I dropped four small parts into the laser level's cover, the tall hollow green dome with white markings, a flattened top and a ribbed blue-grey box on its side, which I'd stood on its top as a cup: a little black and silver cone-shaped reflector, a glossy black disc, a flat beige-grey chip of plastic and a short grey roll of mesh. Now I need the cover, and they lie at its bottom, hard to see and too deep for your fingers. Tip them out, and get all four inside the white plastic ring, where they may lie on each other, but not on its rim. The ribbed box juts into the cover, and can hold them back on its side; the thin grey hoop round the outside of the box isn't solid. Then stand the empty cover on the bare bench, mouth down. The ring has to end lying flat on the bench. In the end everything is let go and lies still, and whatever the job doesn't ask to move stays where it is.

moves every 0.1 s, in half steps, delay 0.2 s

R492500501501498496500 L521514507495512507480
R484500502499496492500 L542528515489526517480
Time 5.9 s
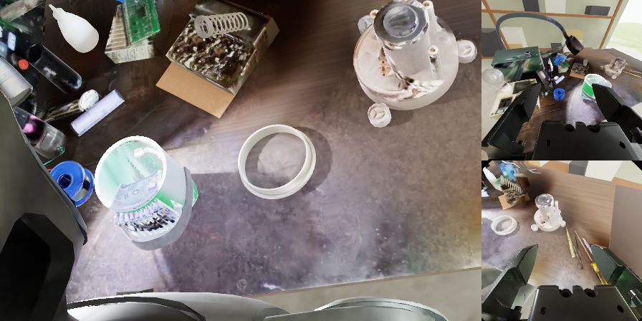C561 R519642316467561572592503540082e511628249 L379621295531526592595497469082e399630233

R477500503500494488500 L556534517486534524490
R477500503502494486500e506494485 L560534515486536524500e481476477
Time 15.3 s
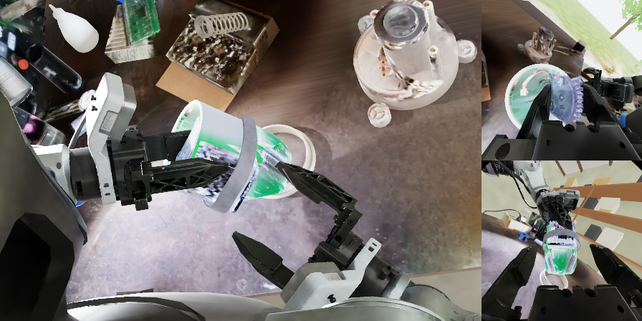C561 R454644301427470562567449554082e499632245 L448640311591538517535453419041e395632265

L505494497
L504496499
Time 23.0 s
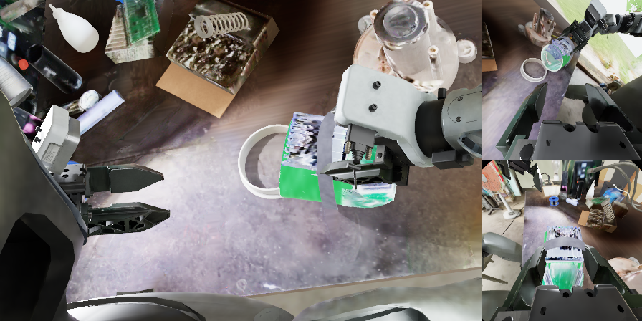C561 R469650315411543518522504597050e527606270 L433639302589545511536448422061e383624258

R508488515
R506492511
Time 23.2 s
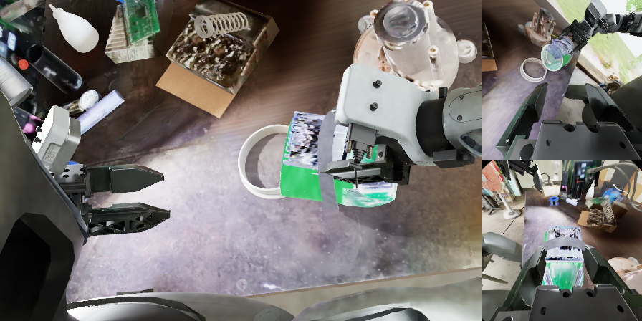C561 R470649315411543518522503597050e527605270 L433639302589545511536448422061e383624258

R503496507
R502498502
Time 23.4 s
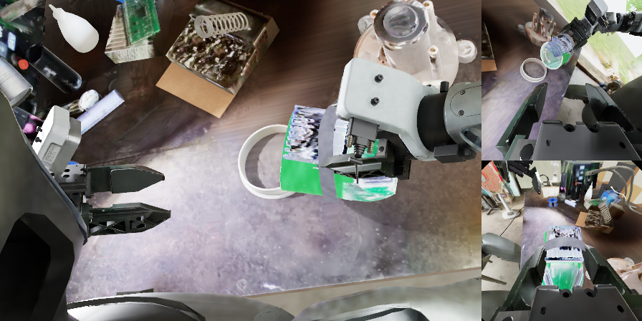C561 R470648316412542519523502597050e528605270 L433639302589545511536448422061e383624258

hold
hold
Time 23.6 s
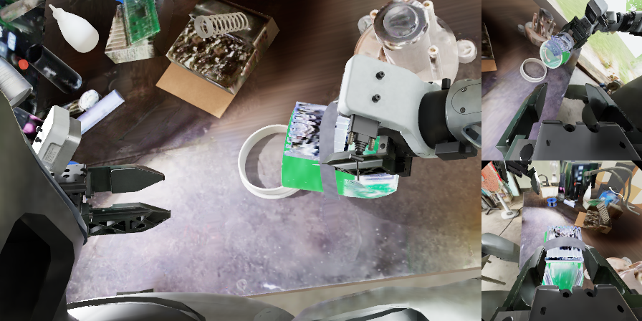C561 R470648317412543520523502597050e528605270 L433639302589545511536448422061e383624258

hold
R491494509496500485490
R481490519492500471490
R474494514490500462490
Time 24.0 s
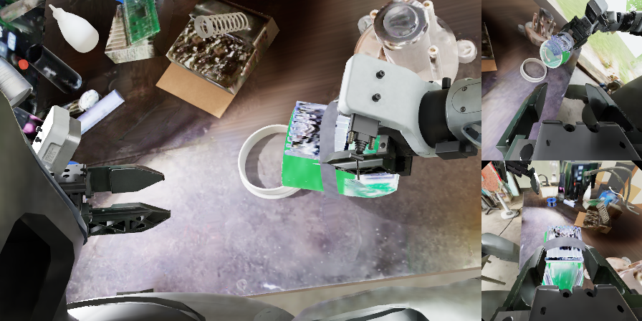C561 R471648317412544520523502597050e528604271 L433639302589545511536448422061e383624258

R472506500487500464490
R481512495487502468490
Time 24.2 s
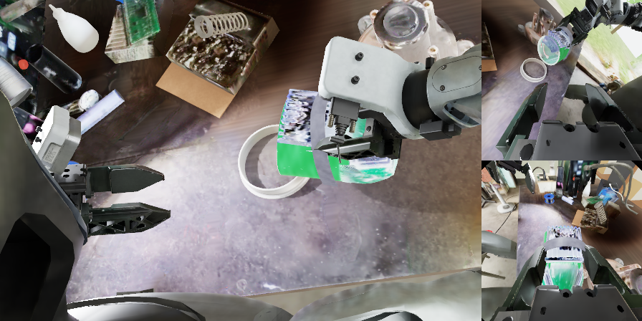C561 R468646320417552519523500597050e528602274 L433639302589545511536448422061e383624258

R484508496490502472490
R486504498492500474490
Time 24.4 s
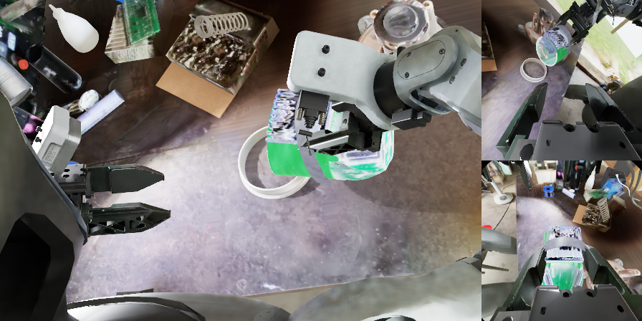C561 R466646320423561517523501597050e527599277 L433639302589545511536448422061e383624258

R486504498491500476490
R486504500491500476490
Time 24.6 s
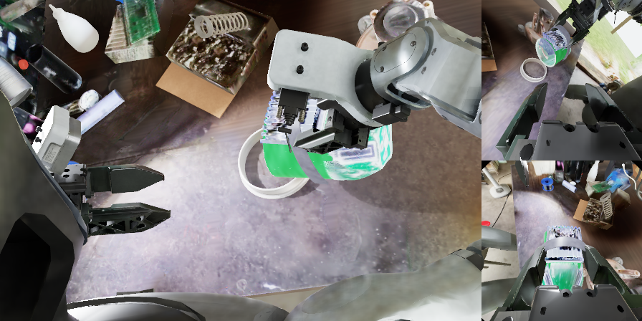C561 R465645320428567516523501597050e526598280 L433639302589545511536448422061e383624258

R486504500491502476490
R488504500494502475490
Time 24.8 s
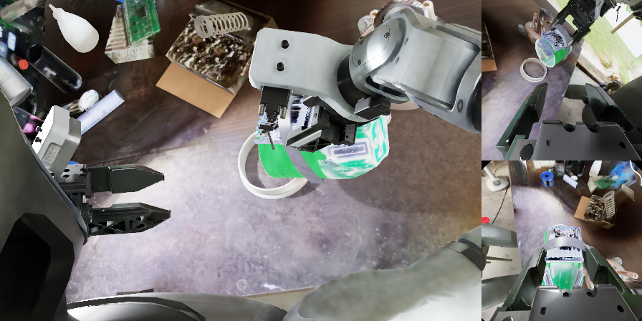C561 R463645321432572514523502597050e524597283 L433639302589545511536448422061e383624258

R488504500494502475490
R490504502494500475490
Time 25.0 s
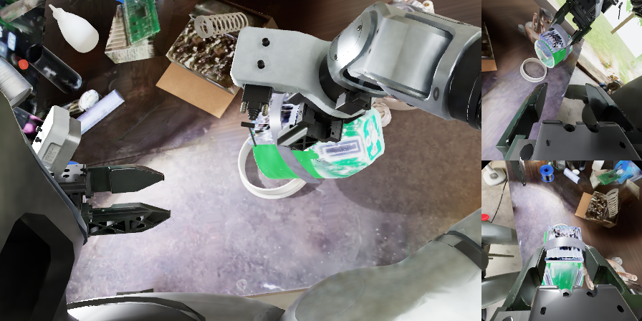C561 R461645321437577513523502597050e522597286 L433639302589545511536448422061e383624258

R489504504494500475490
R491508507494502473490
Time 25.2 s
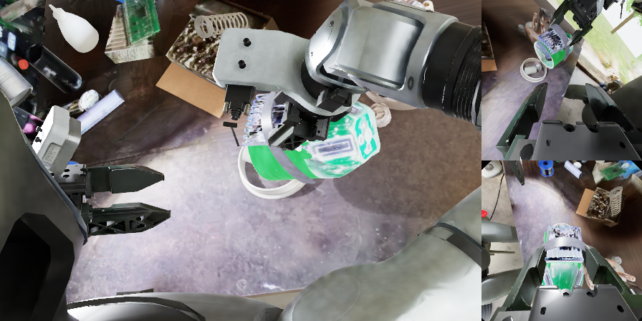C561 R459644321443581511522502597050e519596289 L433639302589545511536448422061e383624258

R491508509494504471490
R488508510495504467490
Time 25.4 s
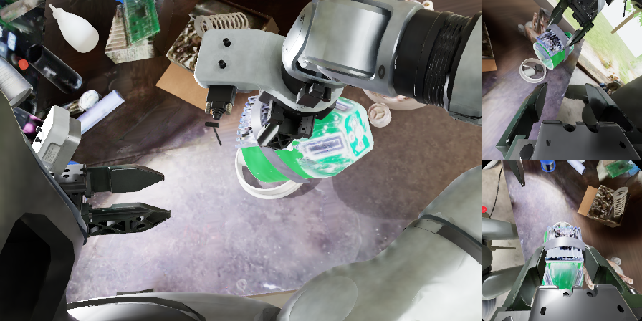C561 R458644321448585509521503598050e515595293 L433639302589545511536448422061e383624258

R488506512494504463490
R490506511493502465490
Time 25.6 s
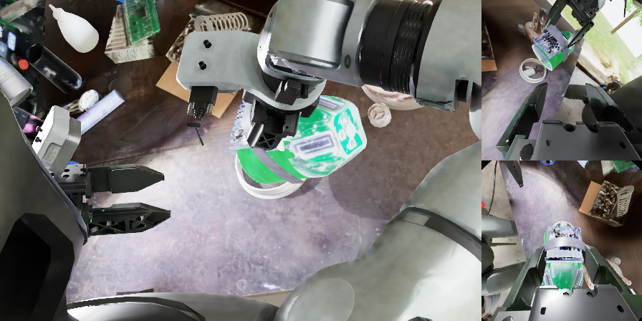C561 R455644321455589507521503598050e510595296 L433639302589545511536448422061e383624258

R498506512495504467490
R502504512496504471490
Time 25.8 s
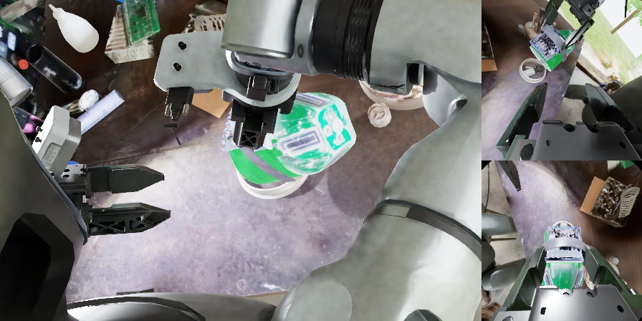C561 R453644321463593505520503598050e504593300 L433639302589545511536448422061e383624258

R504502513499504480490
R504502515501504482490
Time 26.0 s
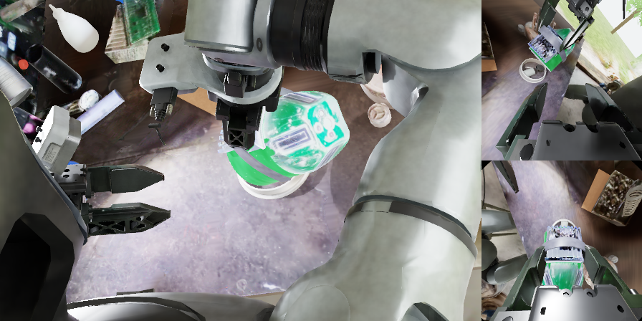C561 R451645321471596502520504598050e499592302 L433639302589545511536448422061e383624258

R500500516503504480490
R496498516504502476490
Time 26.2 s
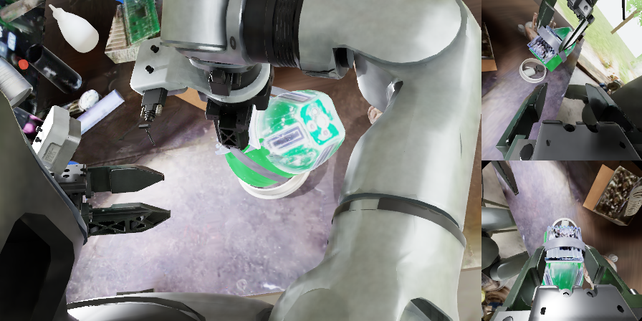C561 R451645321476597501520504598050e495590303 L433639302589545511536448422061e383624258

R498500516502502476490
R505502517503504482490e469476501
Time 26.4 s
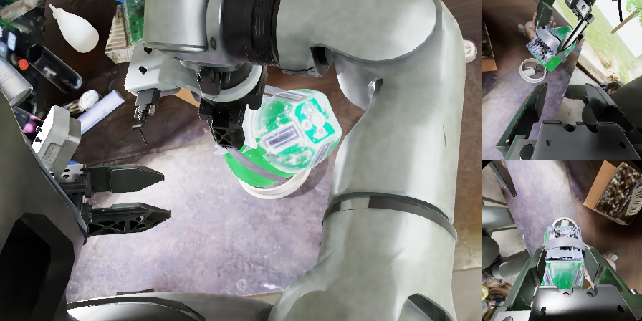C561 R449645321480598500520504598050e491589304 L433639302589545511536448422061e383624258

R512500516505504491490e488482500
R511500510503502494490
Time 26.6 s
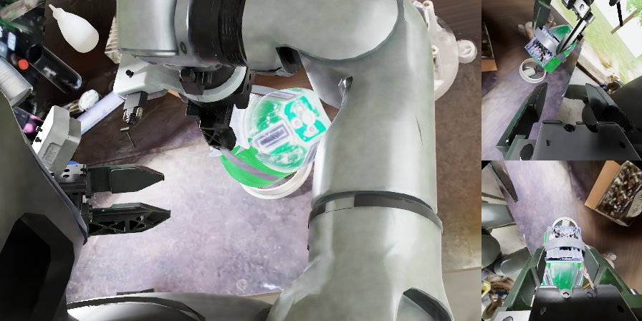C561 R448644322486599499520504598050e487588304 L433639302589545511536448422061e383624258

R507500507
R504498511505502497490
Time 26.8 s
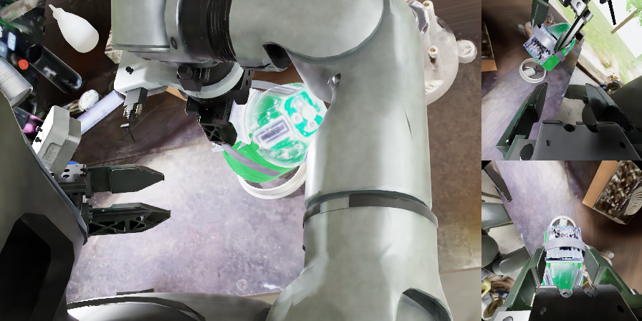C561 R449645322487599500521503598050e487586304 L433639302589545511536448422061e383624258

R505498509
R505498509
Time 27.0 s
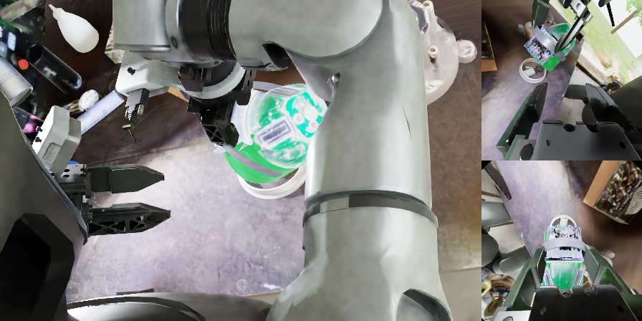C561 R449645322488599499520503598050e487586304 L433639302589545511536448422061e383624258

R503498507
R501498504
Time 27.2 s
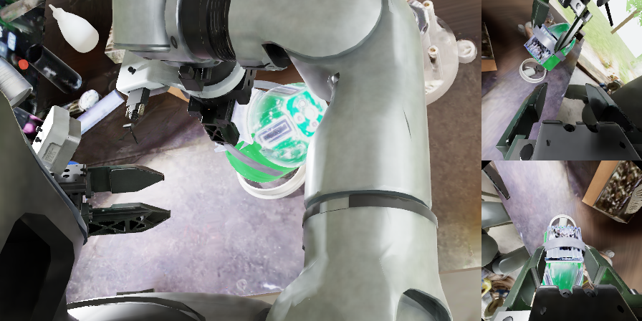C561 R449645323488599500521503598050e486586304 L433639302589545511536448422061e383624258

hold
hold
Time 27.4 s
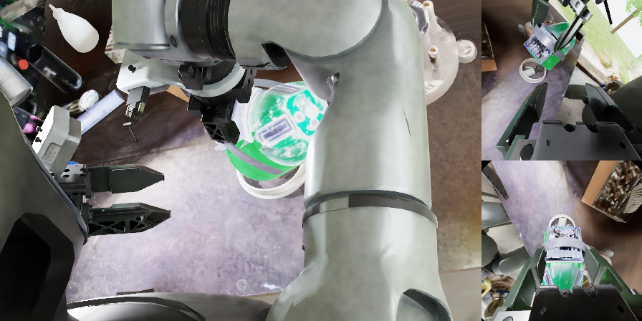C561 R449645323488599500521502598050e486586304 L433639302589545511536448422061e383624258

hold
hold
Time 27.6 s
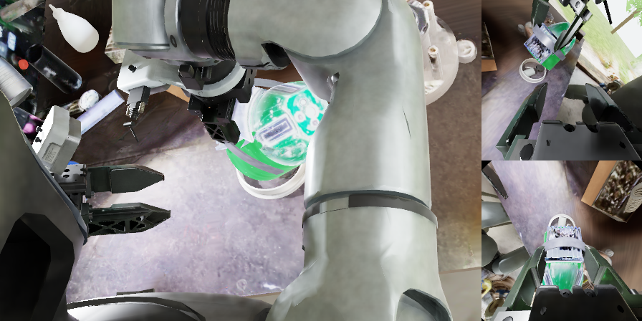C561 R450645323488599500522502598050e486586304 L433639302589545511536448422061e383624258

hold
hold
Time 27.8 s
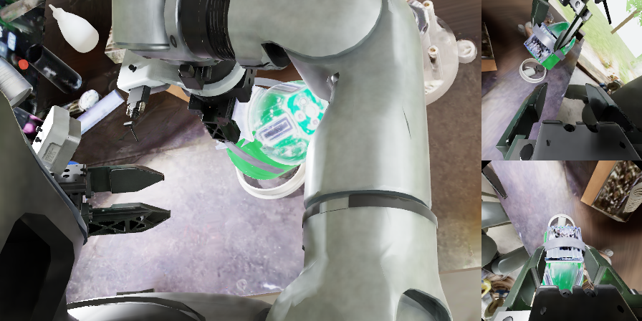C561 R450645323489599501522502598050e486586304 L433639302589545511536448422061e383624258

R521494495494502485490
R542490492490504470490
R561496487488506460490
R569508484484510457490
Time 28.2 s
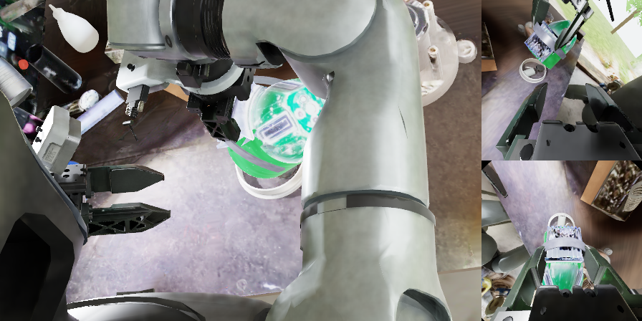C561 R451643323493600500521502598050e485584304 L433639302589545511536448422061e383624258

R573518483484510457490
R575524487486512457490
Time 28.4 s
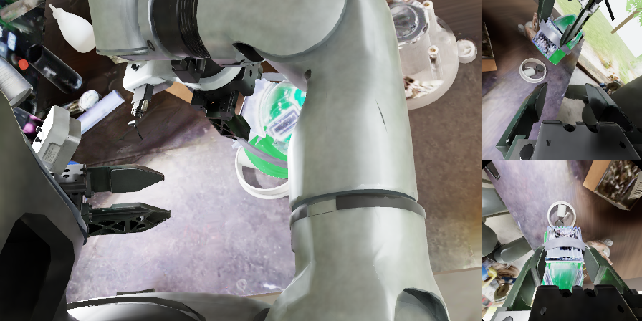C561 R455643322504600496522503597050e482582304 L433639302589545511536448422061e383624258

R577532486487512455490
R577536486489512456490
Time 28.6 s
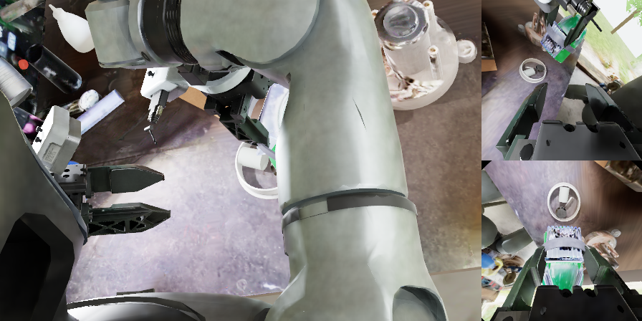C561 R461644320516598491525505597050e480581304 L433639302589545511536448422061e383624258

R581542486491512456490
R581546484490514458490
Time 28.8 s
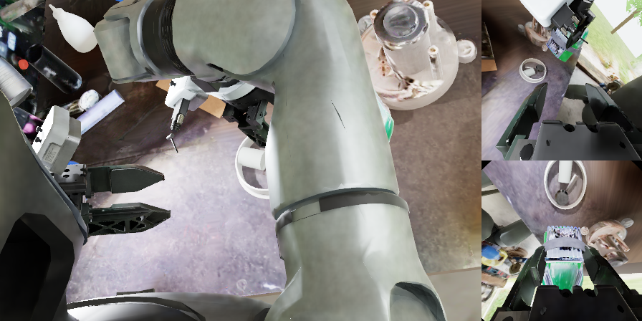C561 R466647318528595487527505596050e477583303 L433639302589545511536448422061e383624258

R560534489493510469490e479528493
R556528492498508473490
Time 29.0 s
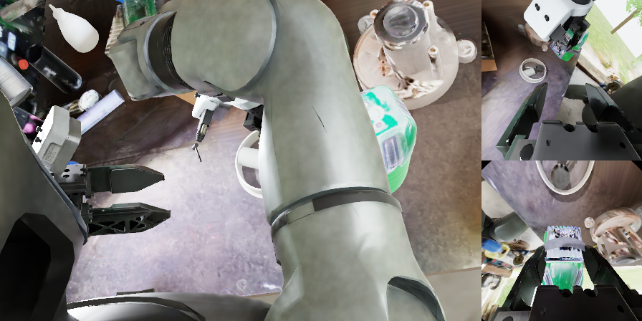C561 R472651317539591482531505595050e475586303 L433639302589545511536448422061e383624258

R550528488496510475490
R551530486496510475490
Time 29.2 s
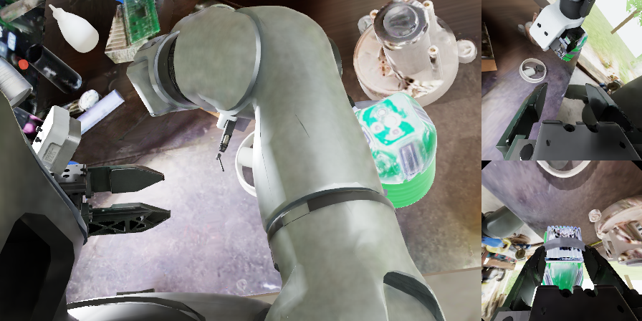C561 R476654316546587480532504595050e473589302 L433639302589545511536448422061e383624258

R544524491497508477490
R536512502503504482490
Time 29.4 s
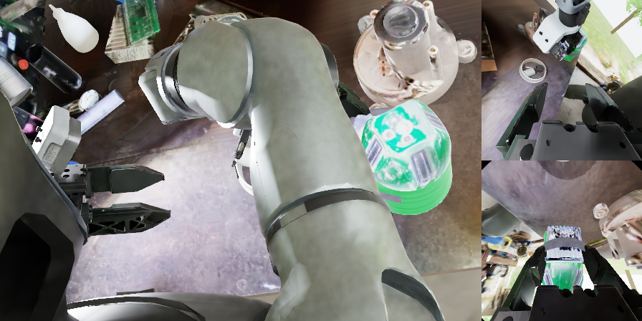C561 R479657314551583477535505594050e472592301 L433639302589545511536448422061e383624258

R526512504502502488490
R519516505503502492490
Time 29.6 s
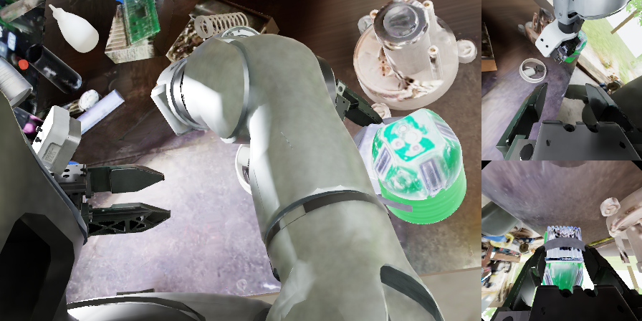C561 R481659313554580476536504593050e471595301 L433639302589545511536448422061e383624258

R516518502503502494490
R514516504503502494490
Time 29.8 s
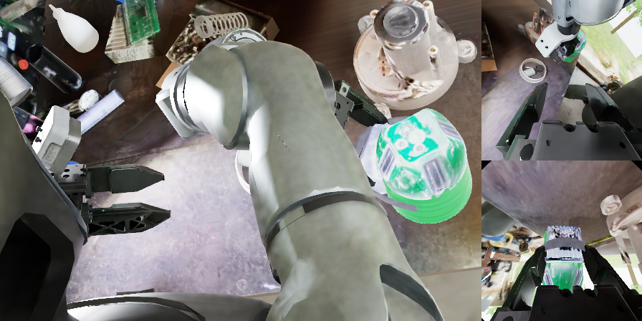C561 R482660313555580476537503593050e471596300 L433639302589545511536448422061e383624258

R516516504503500494490
R516516504501500494490
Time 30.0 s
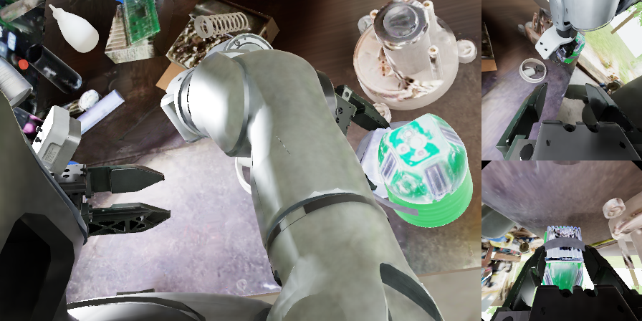C561 R482662313555580475537503593050e470598299 L433639302589545511536448422061e383624258

R516514504501500494490
R515508506503500494490
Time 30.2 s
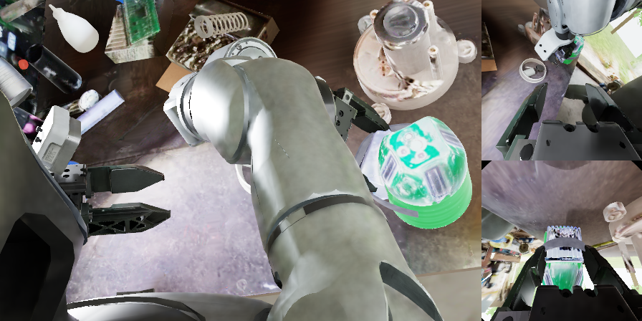C561 R482663313555580475537503593050e470599299 L433639302589545511536448422061e383624258

R515502506503500492490
R516500504503502492490
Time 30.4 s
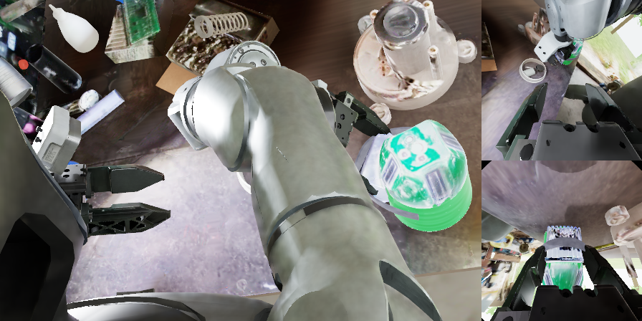C561 R482664313555580475537504593050e470601298 L433639302589545511536448422061e383624258

R516498504503502494490
R516498502503500494490
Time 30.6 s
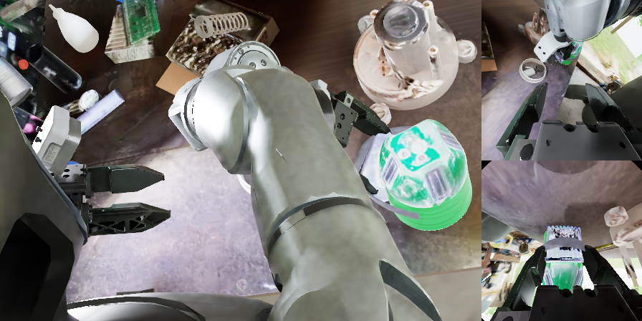C561 R482665313555580475537503593050e469601298 L433639302589545511536448422061e383624258

R516500500501500494490
R508500499
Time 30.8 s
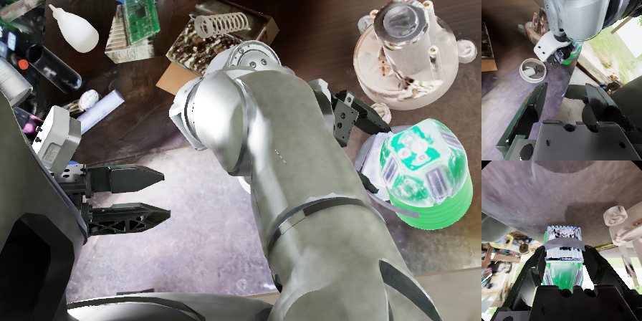C561 R483665313556580476537503593050e469601298 L433639302589545511536448422061e383624258

R506500499
hold
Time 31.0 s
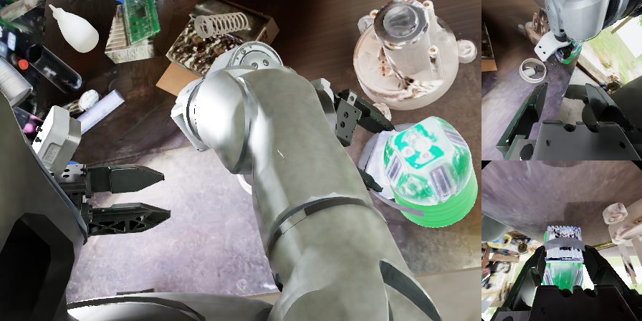C561 R483664313557579476537502593050e470601298 L433639302589545511536448422061e383624258

hold
hold
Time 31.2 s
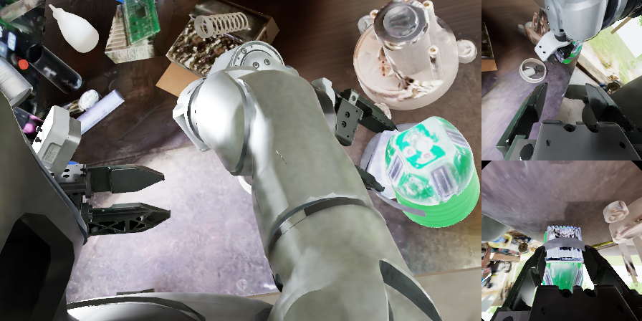C561 R484664313557579476537502593050e470601298 L433639302589545511536448422061e383624258

R500500498500500500532
R500500500500500500532
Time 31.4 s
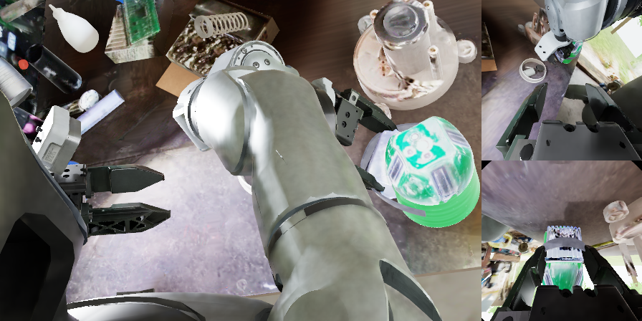C561 R484664313557579476537502593050e470601298 L433639302589545511536448422061e383624258

R500500500500500500525
R498500500500500500506
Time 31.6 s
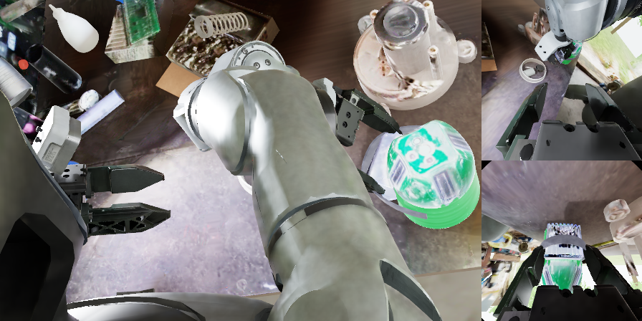C561 R484664313557578476537501593065e470601298 L433639302589545511536448422061e383624258

hold
hold
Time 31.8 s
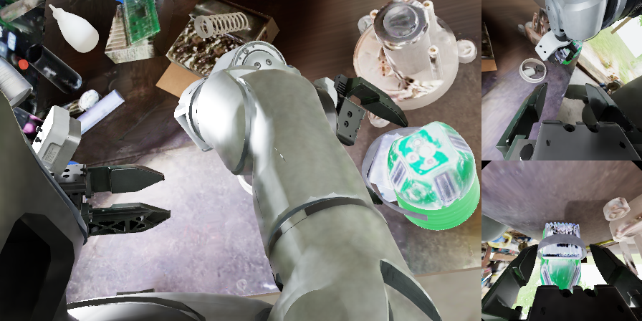C561 R485664313558578476537501593080e470601298 L433639302589545511536448422061e383624258

hold
R487480504
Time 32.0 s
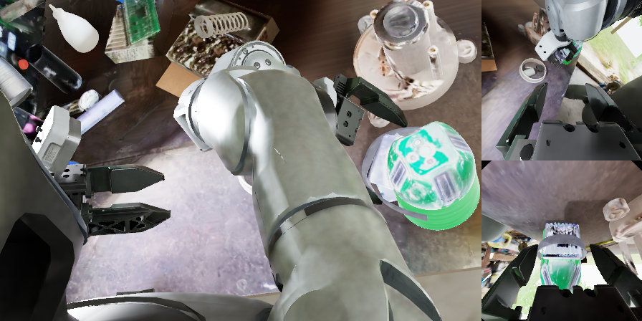C561 R484664314558578476537501593080e470601298 L433639302589545511536448422061e383624258

R476458510
R470442512
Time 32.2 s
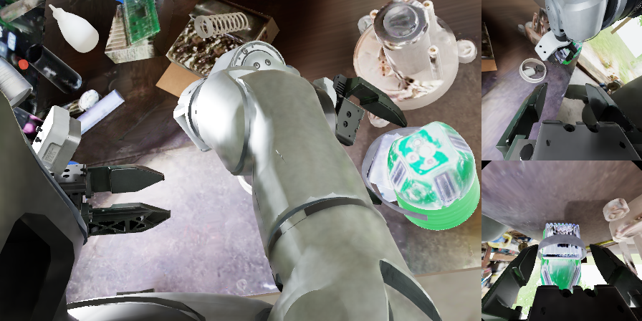C561 R484664314557578476537501593080e469601298 L433639302589545511536448422061e383624258

R471442508
R484464502
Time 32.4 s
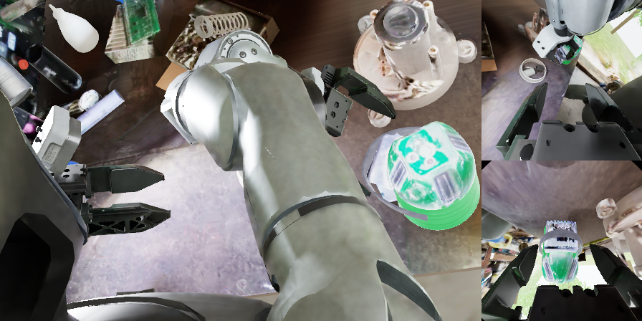C561 R481659315557579477537500593080e468598298 L433639302589545511536448422061e383624258

R494486499
hold
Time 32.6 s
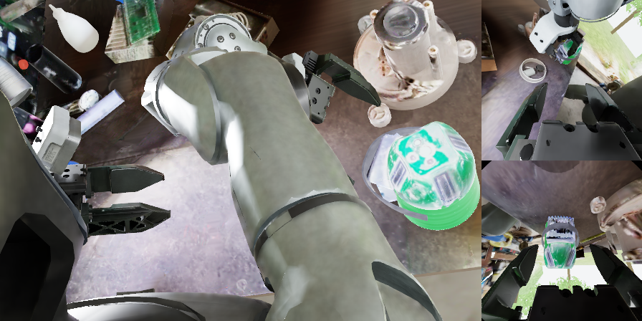C561 R479655316557579477537500593080e467595299 L433639302589545511536448422061e383624258

hold
hold
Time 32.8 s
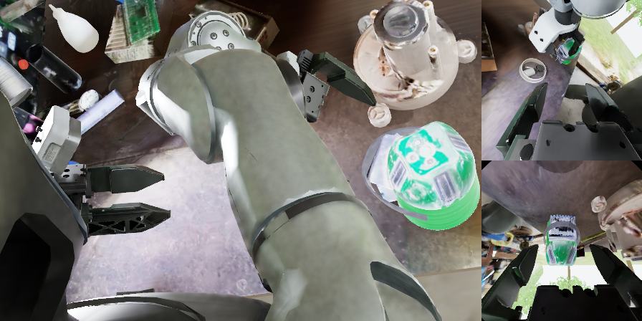C561 R478654316557578476537501593080e466594299 L433639302589545511536448422061e383624258

hold
L503528492
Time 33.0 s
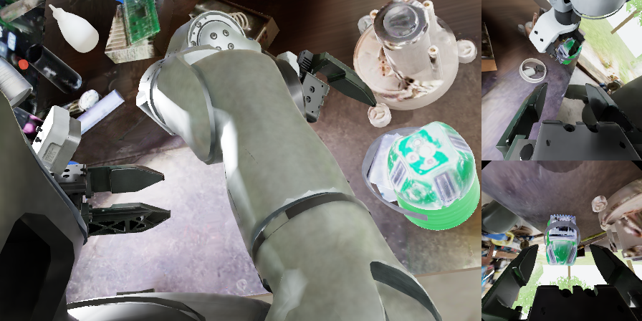C561 R478654316557578476537502593080e466594299 L433639302589545511536448422061e383624258

L504558486
L504574484
L505556491
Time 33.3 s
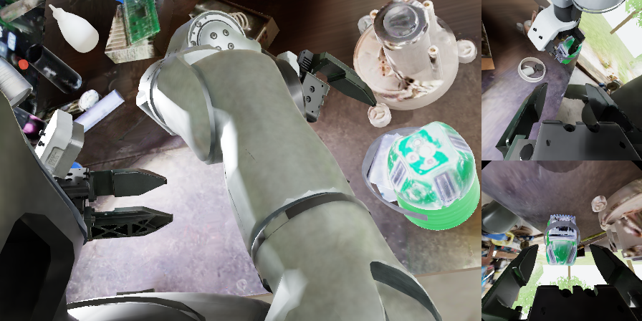C561 R478654316557578476537501593080e466594299 L434642301589544511535447423061e383624256

L505548493
L505544493
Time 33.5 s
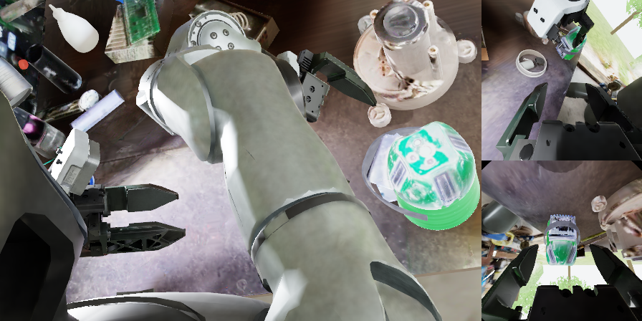C561 R478654316557578476537501593080e466594299 L434648300589544511536447423061e384625253

L505542491
L505534493
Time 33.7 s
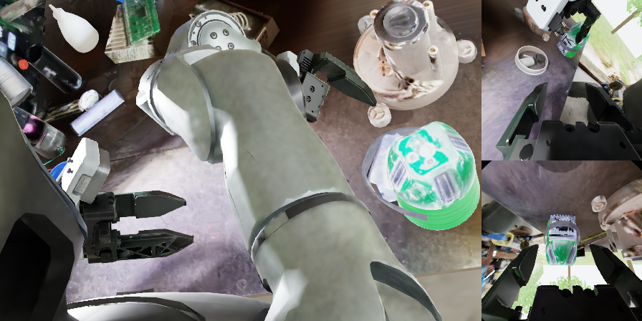C561 R478654316557578476537501593080e466594299 L434652299589544511536448423061e385626251

L503528492
L503524492
